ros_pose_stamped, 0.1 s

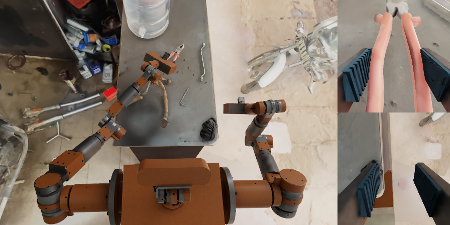R 380 -323 209, 34 -1 -94, -4 -100 0, 37. L 736 -13 83, 57 -41 -71, -58 -82 1, 50. Camera -9 14 1246, 34 -2 -94, -2 -100 1
right_pose: {position: {x: 0.3805, y: -0.3232, z: 0.2093}, orientation: {x: 0.985, y: -0.022, z: 0.171, w: 0.004}}
right_gripper: {position: 0.0373}
left_pose: {position: {x: 0.7357, y: -0.0133, z: 0.0826}, orientation: {x: 0.883, y: -0.278, z: 0.360, w: 0.118}}
left_gripper: {position: 0.0495}

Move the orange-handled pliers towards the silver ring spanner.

right_pose: {position: {x: 0.3803, y: -0.3232, z: 0.2094}, orientation: {x: 0.985, y: -0.022, z: 0.172, w: 0.004}}
right_gripper: {position: 0.0360}
left_pose: {position: {x: 0.7332, y: -0.0470, z: 0.0549}, orientation: {x: 0.883, y: -0.279, z: 0.358, w: 0.119}}
left_gripper: {position: 0.0068}
